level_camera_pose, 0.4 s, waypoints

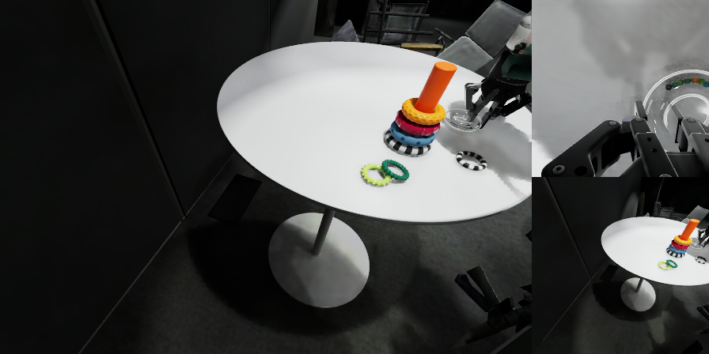R 534 379 545, -2 100 0, -94 -2 34, 24. Camera 408, 0 73 68, 100 0 0
R634595386498600500406498534024

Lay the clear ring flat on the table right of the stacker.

R634598388500600500406500534000
